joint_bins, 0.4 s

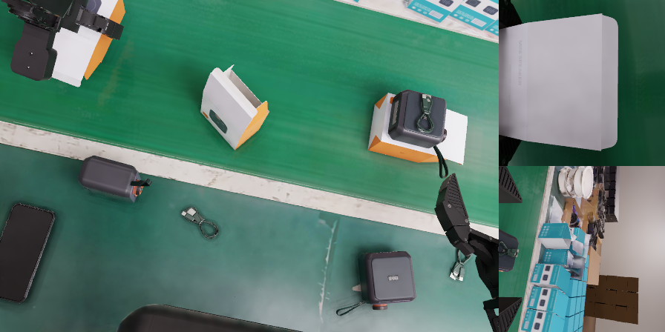R joints 32 -9 -55 -160 -37 53 33, 376 -354 255, 94 23 -26, 25 -97 3, 108. L joints 49 158 11 -90 -27 -21 -8, 546 288 58, 37 -6 -93, 15 99 0, 98. Camera 159 35 845, 23 -10 -97, 19 -97 15

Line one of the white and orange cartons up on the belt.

128 128 128 128 128 128 128 255 127 127 128 126 133 130 123 222
